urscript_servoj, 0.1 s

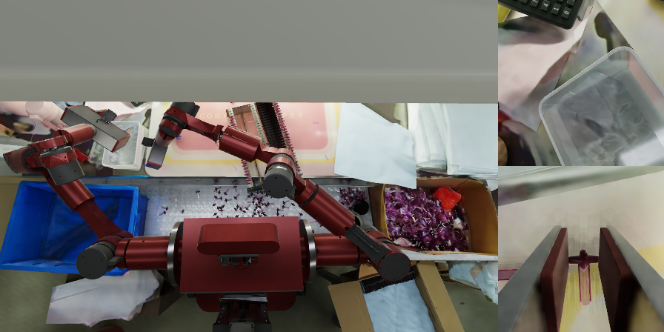R joints 28 140 -21 -19 140 67 -11, 384 313 175, 12 45 -88, 97 -23 1, 16. L joints -17 51 -41 -121 -93 120 -40, 448 414 279, 58 -2 -81, -50 -80 -34, 92. Torso joints 386. Base. Camera 65 -20 1036, 28 -1 -96, -2 -100 0
servoj([0.4885, 2.4389, -0.3593, -0.3233, 2.4412, 1.1717, -0.1882]) # right
rq_move(210) # right
servoj([-0.3053, 0.8841, -0.7069, -2.1111, -1.6166, 2.1028, -0.7039]) # left
rq_move(0) # left
set_torso([0.386])
set_base([0.000, 0.000, 0.0000])

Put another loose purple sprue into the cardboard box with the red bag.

servoj([0.5114, 2.4215, -0.3503, -0.3470, 2.4496, 1.1717, -0.1829]) # right
rq_move(255) # right
rq_move(1) # left
